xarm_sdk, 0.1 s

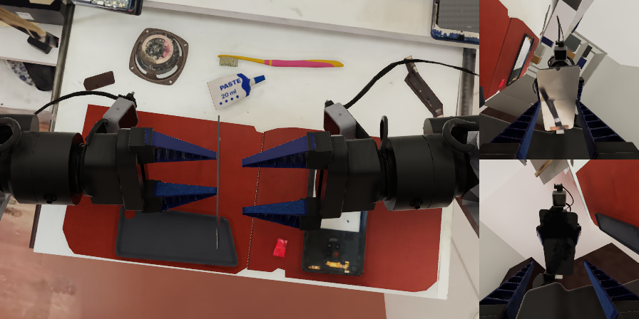R 285 -26 156, -1 100 0, -50 0 -87, 92. L 304 22 143, 0 -100 0, 50 0 86, 67. Camera 186 -13 962, 16 0 -99, -1 -100 0
right.set_servo_cartesian([285.4, -26.4, 156.0, -90.0, 29.8, 0.3])
right.set_gripper_position(759)
left.set_servo_cartesian([304.2, 21.9, 143.4, 90.2, 30.1, 0.2])
left.set_gripper_position(547)

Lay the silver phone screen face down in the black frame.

right.set_servo_cartesian([285.4, -26.4, 156.0, -90.0, 29.8, 0.4])
right.set_gripper_position(756)
left.set_servo_cartesian([304.5, 21.9, 145.2, 89.8, 30.0, -0.1])
left.set_gripper_position(499)
